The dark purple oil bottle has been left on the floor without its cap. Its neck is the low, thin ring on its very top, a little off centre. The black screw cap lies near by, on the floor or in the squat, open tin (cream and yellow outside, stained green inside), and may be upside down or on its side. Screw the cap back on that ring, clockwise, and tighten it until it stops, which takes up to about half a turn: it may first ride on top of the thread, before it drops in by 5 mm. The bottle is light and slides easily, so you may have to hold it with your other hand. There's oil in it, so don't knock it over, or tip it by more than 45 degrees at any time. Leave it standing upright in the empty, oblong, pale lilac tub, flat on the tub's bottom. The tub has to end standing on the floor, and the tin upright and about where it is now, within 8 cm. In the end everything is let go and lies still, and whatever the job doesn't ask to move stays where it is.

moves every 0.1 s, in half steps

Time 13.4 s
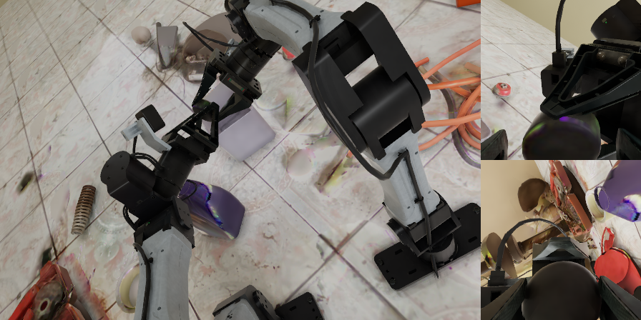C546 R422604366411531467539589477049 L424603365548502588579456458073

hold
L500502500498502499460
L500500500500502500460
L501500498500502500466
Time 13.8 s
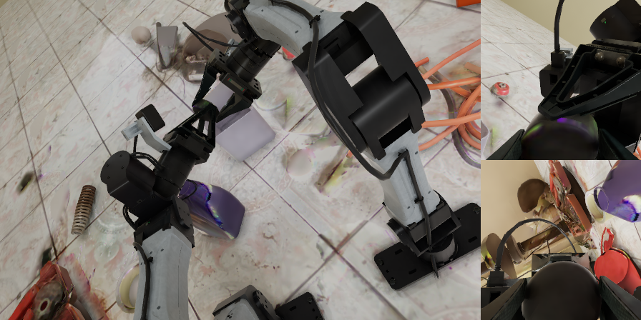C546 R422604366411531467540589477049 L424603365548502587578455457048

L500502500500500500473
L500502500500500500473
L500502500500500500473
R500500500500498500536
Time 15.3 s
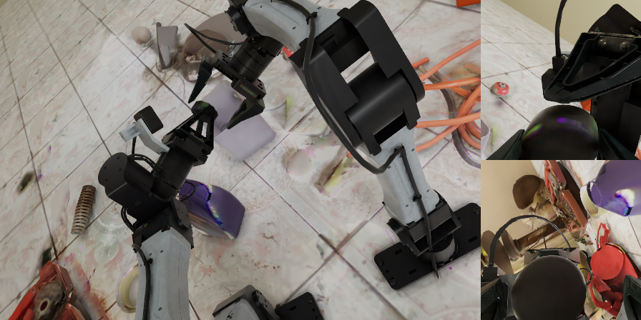C546 R425605365412533465542588477083 L423602363548502588578455458048

R548484550520504509500 L460520477477484483490
R533492554532504512500 L456528491469478477490
R520502548539504511500 L456532504462476472490
R507508538545502512500 L458528512461474469490
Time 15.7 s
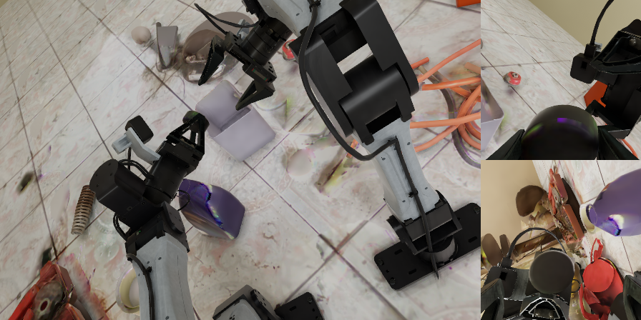C546 R429605374410533472537592489083 L417604362540508591577443471048

R502512538551504514500 L451526515459470469490
R502508538555506514505 L449530512458468468490
R504496539560508514505 L448532507458466468490
R503486541563508515500 L449534501457466470490
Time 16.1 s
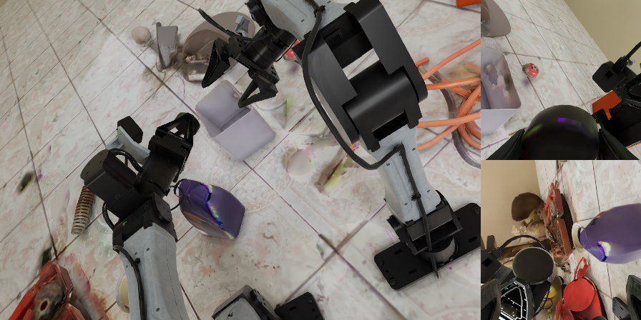C546 R429608378408533480531594510088 L410606364529519594571430492048

R503486543561508516500 L451534498457464470490
R503484543559510516500 L451536491456464471490
R503480541559510516500 L454538486456462471490
R503480541560512514500 L456540480458462472490
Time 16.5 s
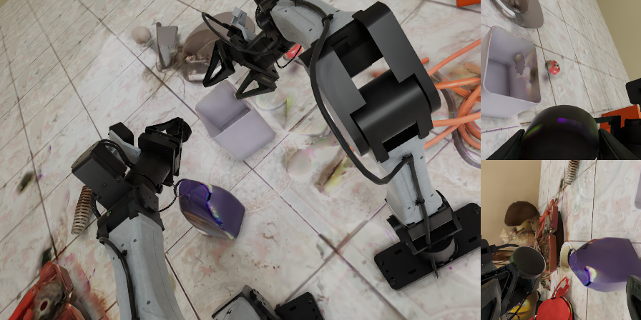C546 R428609382405530490525591533088 L404608364517533593561422517048

R503478541561514510500 L458540477458464472490
R490500537561516506506 L460540471459464475490
R476518533561516501506 L462538468459464475490
R465538524558516498505 L468538464462466478490
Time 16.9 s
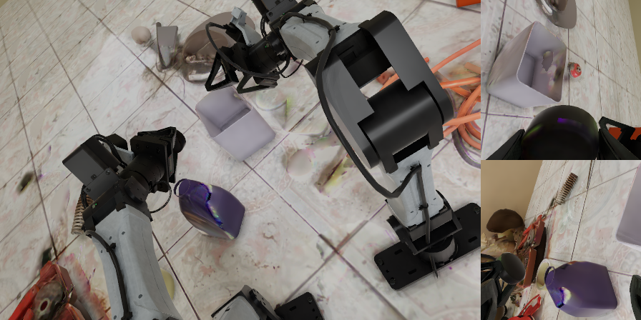C546 R426614385405530501526581553093 L399611362506547588548421539048

R455544513556514497500 L471536463463468479490
R460536511552514497500 L475534463466470483490
R463532505555516500500 L477530463467470481490
R464530501556516501500 L479526464467470481490
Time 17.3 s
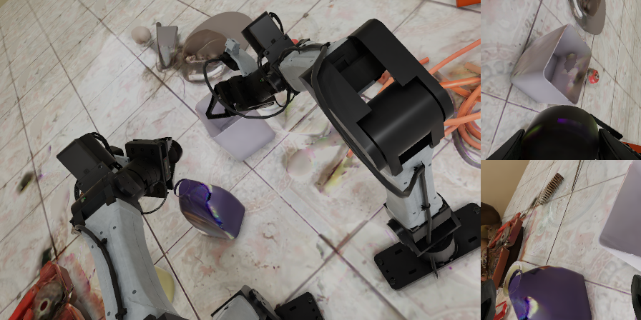C546 R419626383406533509531569565094 L396614358499558581535424555048

R470522499553516504500 L482524468469474482490
R473518492555518505500 L484524471467474481490
R475514487559520509500 L486526472464472477490
R483504490552518510500 L491524476470476480490
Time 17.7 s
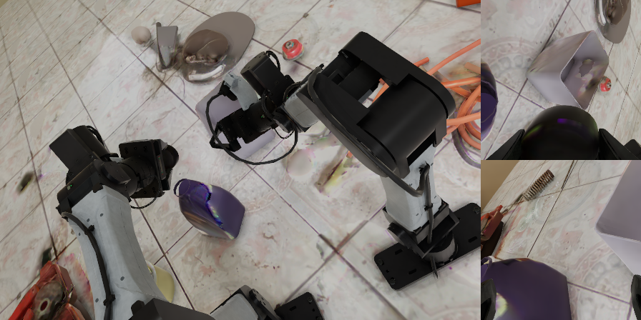C546 R414637376407534517534556575095 L393615357495568573522429567048

R490496482553520513500 L495526476466476478490
R495488478558524517500 L496526474463474479490
R499484478549520518500 L499522478469478482490
R510480474547520517500 L499522473466476483490
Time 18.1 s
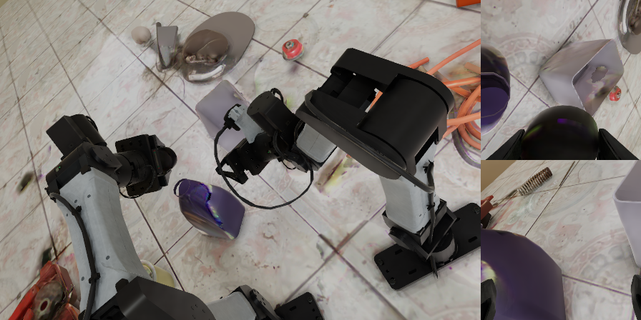C546 R412645368408529526537543583095 L391616356494576564508436577048

R519470473548522520500 L499524469464476482490
R524478467543522517500 L498520471465476484490
R522476455545520516500 L495524467461472485490
R522466457549522518500 L498526462455470482490
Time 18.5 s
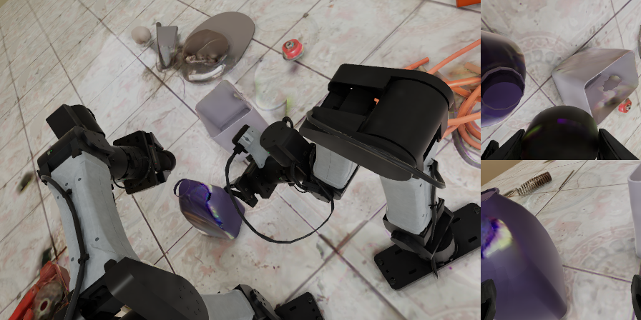C546 R415649358409523533539529587095 L390616356493584553496446584048

R517446453555522520500 L495524458451466482490
R511428457558522522500 L495524454447464485490
R508424458554520522500 L497524453448466488490
R511434457546518521500 L498520455452470489490
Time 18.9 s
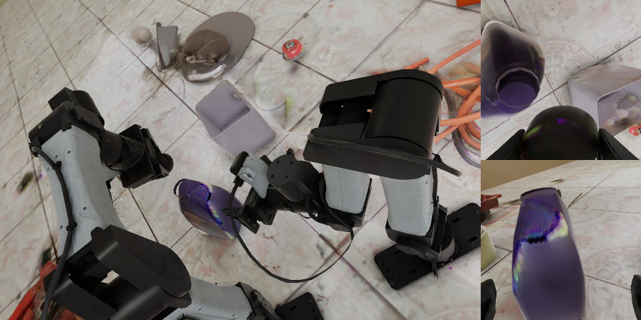C546 R414645345408510537538510592095 L388617355492593537480462590048

R514452473532516517500 L500518456461476494490
R507470485519512511500 L501526463466482493490
R498482495512506508500 L505530469468488492490
R495490491507502503500 L504530477472492494490
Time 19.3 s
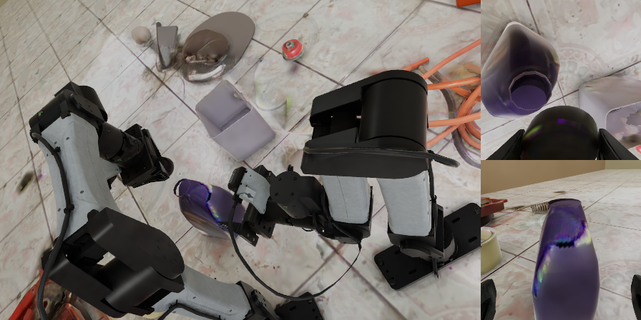C546 R413643340408505538538501592095 L387619355492596527472472592048

R492490503505504504500 L504534477472496494490
R490482513504506506500 L505532474475498493490
R489482519504506506500 L506530472476498494490
R490480522503506508500 L507530470476498494490
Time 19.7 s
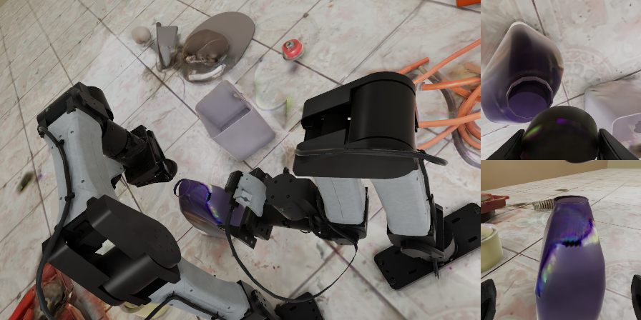C546 R411644340407506537537500593095 L387622356493597522471477593048

R493486521502506505500 L507530470476498494490
R496486518502506505500 L508528468478498495490
R494482519501506507500 L508530468476498494490
R493484521501506507500 L508532468476498494490
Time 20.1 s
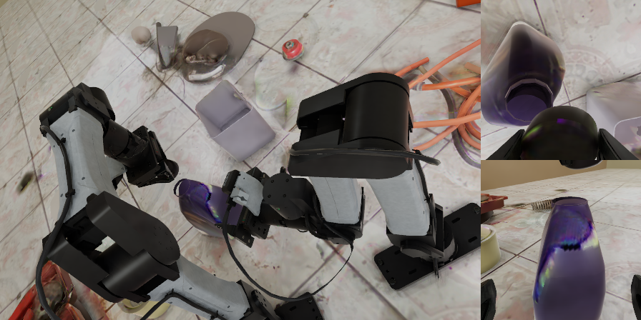C546 R410644341408506538538500592095 L387624356494598520471479593048

R494486519502506505500 L508532468476498494490
R499486517502506505500 L508530467478498495490
R501482513501506507500 L508524467480500495490
R501484513501506507500 L508520467480500495490
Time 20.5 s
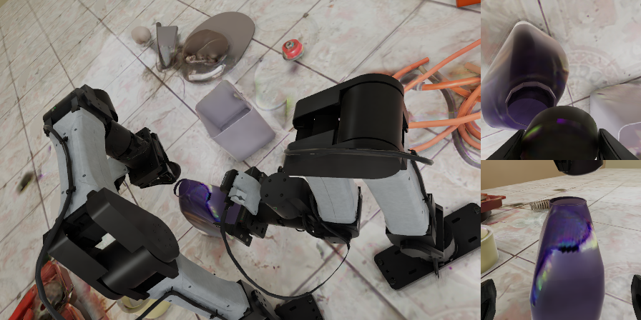C546 R409644341408506538539500592095 L387625356495598518470481594048

R502484514501506507500 L508518468482500496490
R503484512501506507500 L508518468482500496490
R501484512501504507500 L507516470482500496490
R501484507500502504500 L506514476486500496490
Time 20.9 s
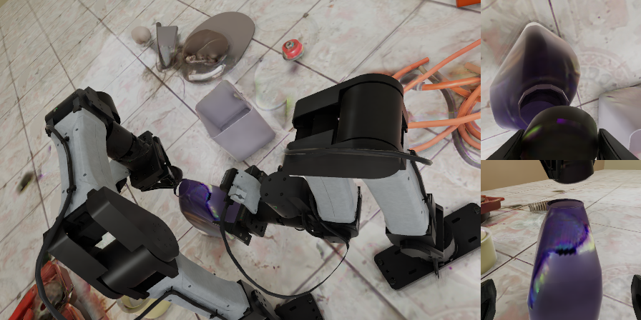C546 R409643342408505539539500592095 L387627354496599513470486594048

R502488505 L504508486492500499490
R502492501 L501502492
hold
hold
